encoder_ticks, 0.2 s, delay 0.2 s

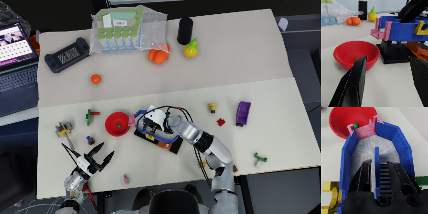R joints -78 -23 43 15 51 61 22, 354 80 116, 31 64 -70, 90 -44 0, 19. L joints 15 78 -22 6 -82 -44 -47, 248 240 101, 76 -65 -3, -64 -76 9, 47. Camera 64 33 1021, 36 0 -93, -1 -100 -1
1166,1783,2542,2213,2630,2745,2300,19,2223,2933,1793,2122,1116,1545,1515,47

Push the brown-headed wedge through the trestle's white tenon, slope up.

1367,1514,2352,1972,2764,2678,2480,31,2360,2822,1921,1982,826,1590,1580,39
